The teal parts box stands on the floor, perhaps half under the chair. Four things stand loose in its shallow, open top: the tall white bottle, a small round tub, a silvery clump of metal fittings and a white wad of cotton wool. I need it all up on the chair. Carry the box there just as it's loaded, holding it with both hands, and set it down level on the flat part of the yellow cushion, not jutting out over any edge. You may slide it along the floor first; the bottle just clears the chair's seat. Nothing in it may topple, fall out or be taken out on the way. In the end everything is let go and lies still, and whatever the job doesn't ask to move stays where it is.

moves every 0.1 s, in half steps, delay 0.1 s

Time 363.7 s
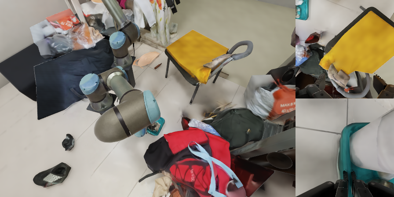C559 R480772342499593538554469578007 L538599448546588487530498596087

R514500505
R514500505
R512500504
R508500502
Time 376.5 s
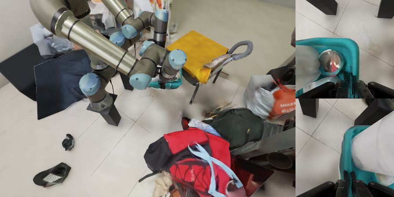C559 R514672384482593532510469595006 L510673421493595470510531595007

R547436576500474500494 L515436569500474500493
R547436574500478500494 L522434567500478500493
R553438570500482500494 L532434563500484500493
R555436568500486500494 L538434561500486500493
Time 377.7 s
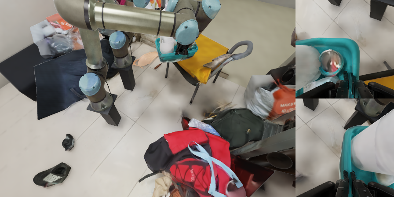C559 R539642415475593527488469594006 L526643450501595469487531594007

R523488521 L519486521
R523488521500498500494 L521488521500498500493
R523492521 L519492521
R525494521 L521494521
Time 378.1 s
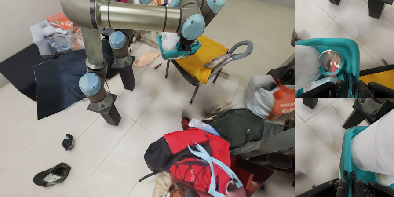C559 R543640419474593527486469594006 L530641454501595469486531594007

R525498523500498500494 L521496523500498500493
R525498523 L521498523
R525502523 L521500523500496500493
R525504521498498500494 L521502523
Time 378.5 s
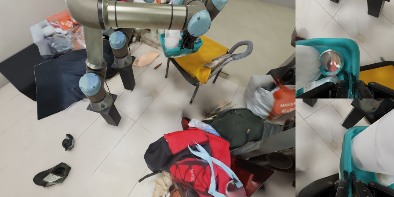C559 R547639423474593527485469594006 L534641457501595469485531594007

R525506523 L521506523
R523508521 L521508523
R523510521 L521510521500498500493
R525512521500498500495 L521510521
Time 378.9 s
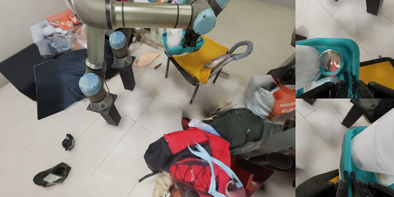C559 R551641427474593526484469594006 L537642461502595469484531594007

R525512521 L521512521
R525514521 L521512521500498500493
R523514521500498500495 L519512521
R523514521 L519512521
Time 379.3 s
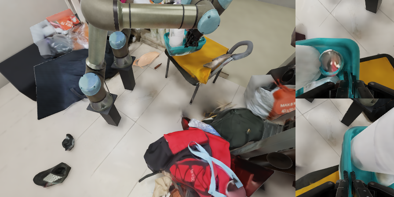C559 R555643430473593526483469594006 L540644464502595469483531594007

R523512521 L519512521500498500493
R523514521500498500495 L521512521
R523514521 L521512521
R523514521 L521512523500498500493
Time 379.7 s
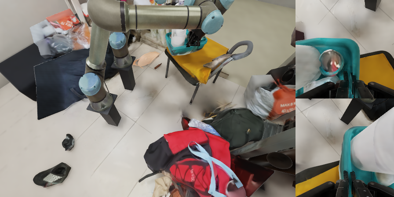C559 R558645434473593526482469593006 L544646468502595469482531593007

R523514521 L521512523
R525514523500498500495 L521512523
R525514521 L521514521500498500493
R521512519 L517512519
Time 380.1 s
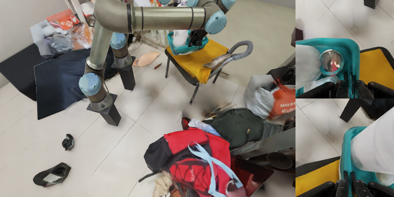C559 R562648438473593525481469593006 L547649471503595469481531593007

R521512519500498500495 L517512519
R523512521 L519512521500498500493
R525514523 L521514523
R523514521500498500495 L521514523
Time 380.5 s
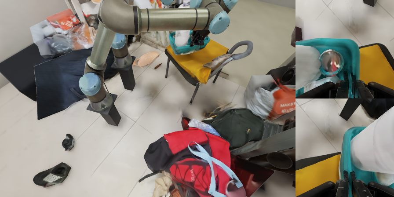C559 R566650441472593525480469593006 L551651475503595469480531593007

R523514521 L519514523502498500493
R523514521 L521514521
R523514523500498500495 L519514523
R521514521 L519512521500498500493
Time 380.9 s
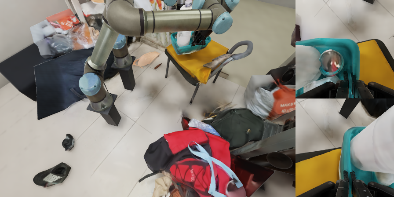C559 R570653445472593525479469593006 L554654478503595469479531593007

R521514521 L517512521
R521514519500498498495 L519512521
R523514521 L521512523500498500493
R523514521 L521512523
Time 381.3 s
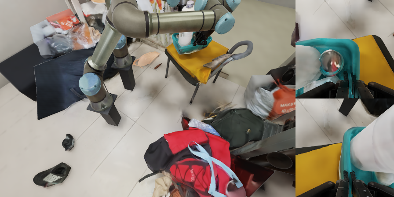C559 R574655449472593525478469592006 L558656482504595469478531593007

R523514521 L521514521
R523516521500498502495 L521514521500498500493
R523516521 L521514521
R521514521 L519512521
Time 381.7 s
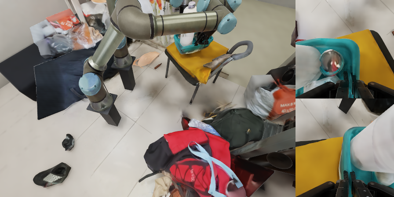C559 R577657452472593524477469592006 L561659485504595469477531592007

R519512521500498500495 L517512521500498500493
R521514521 L519512521
R523514521 L519514523
R523516521 L521514521500498500493
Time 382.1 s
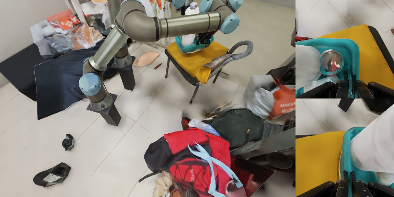C559 R581660456471593524476469592006 L564661489504595469476531592007

R523514521500498500495 L519512521
R521514521 L519512521
R519514519 L517512519500498500493
R515516517 L515514517
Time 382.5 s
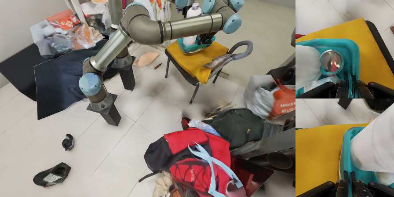C559 R585662460471593524475469592006 L567663492504595469475531592007

R514514513500498500495 L513512515
R512514510 L510512512
R510512508 L510512510
R508514508 L508512508
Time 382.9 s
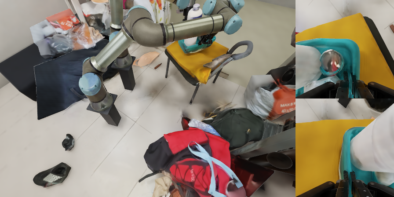C559 R587664462471593524474469591006 L569666494505595469475531592007

R508512506 L508512508500498500493
R506512506 L504510506
R504512504 L504512504
R502514502 L502512504
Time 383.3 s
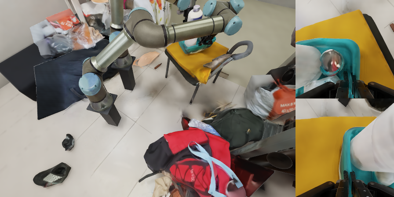C559 R588666463471593524474469591006 L570667495505595469474531591007

R502514502 L500512502
R502512502 L500510502
R500512502 L500510502
R500510502 L500508502
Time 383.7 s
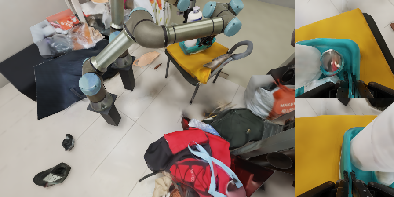C559 R588668463471593524474469591006 L571669495505595469474531591007

R500510502 L500508502
R500506502 L500508502
R500506502 L500508502
R500508500 L498508502
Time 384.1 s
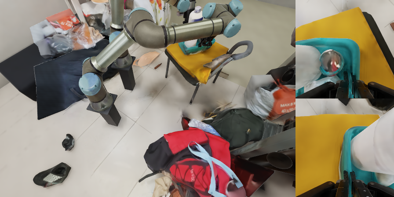C559 R588669463471593524474469591006 L571670496505595469474531591007

R500506500 L500508502
R500508500 L500508502
R500506500 L500508502
R500506500 L498508502
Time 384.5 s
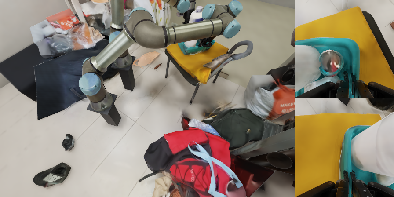C559 R588671463471593524474469591006 L571671496505595469474531591007

R500506500 L500508502
R500506500 L500508502
R500508500 L500508500
R500506500 L498506500
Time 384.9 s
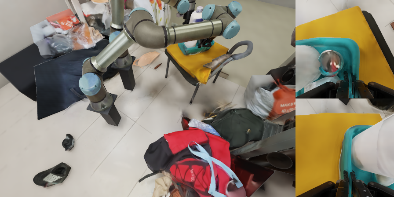C559 R588671463471593524474469591006 L571672496505595469474531591007

R500506500 L498504500
R500504500
R500504500
R500504500
R500504500
R500504500
R500504500
R500504500
R500504500498500500514 L498502500500500500514
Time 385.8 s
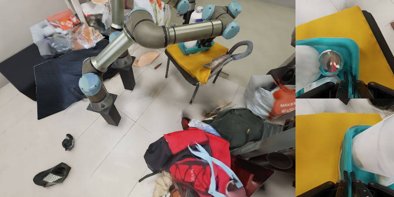C559 R588671463471593524474468591006 L571673496505595469474531591007

R500504500498500500511 L498502502500500500506
R500502500498500500511 L498500502500500500506
R500500500
R500494500 L502490502
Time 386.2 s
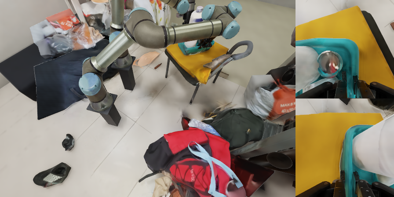C559 R588671463471593523474469592017 L570673496505595469474531591013

R500490498 L502484502
R502476498 L500472504
R502468496 L498464504
R508448490500500500504 L496444510500500500508
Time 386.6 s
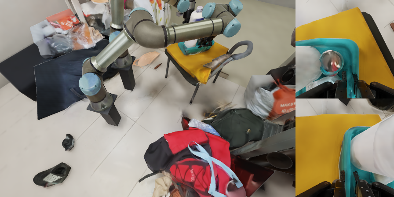C559 R588668463471593523474469592017 L570670496505595469474531591012

R511438482 L493432516500500500508
R515424473 L489418528500500500540
R515420467 L487414534500500500540
R517426465500500500520 L487420536500500500540
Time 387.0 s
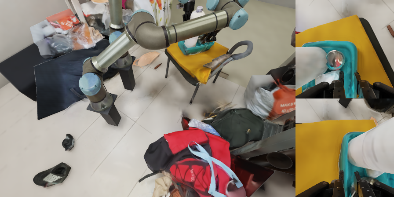C559 R590656460471593523474469591021 L569658499505595469474531591028

R517434467500500500520 L489430534500500498540
R513458474500500500533 L491452526500500498540
R509472482498500500520 L493466520500500498527
R502492490498500502514 L498484508500500500514
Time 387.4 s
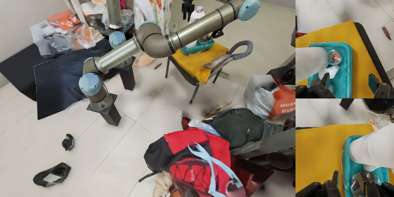C559 R593645455472593524474469591046 L567646505505595469474531591080

R502494496 L500492504
R502496498
hold
hold
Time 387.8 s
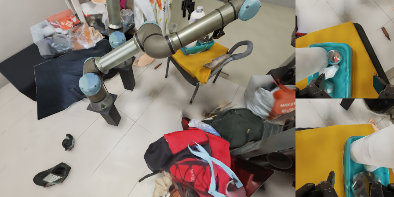C559 R593644454472593524474469592055 L567645506505595469474531591087

hold
hold
hold
hold
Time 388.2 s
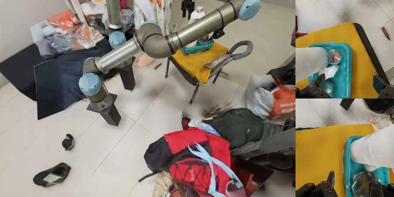C559 R593644454472593524474469592055 L567645506505595469474531591087

hold
hold
hold
hold
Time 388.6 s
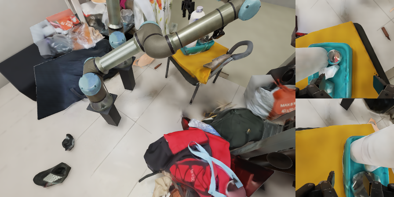C559 R593644454473593524474469592055 L567645506505595469474531591087

hold
hold
hold
hold
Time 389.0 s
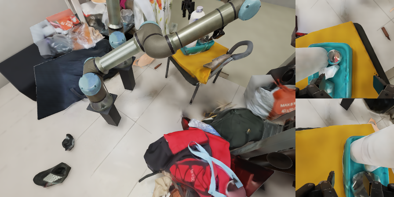C559 R593644454473593524474469592055 L567645506505595469474531591087

done
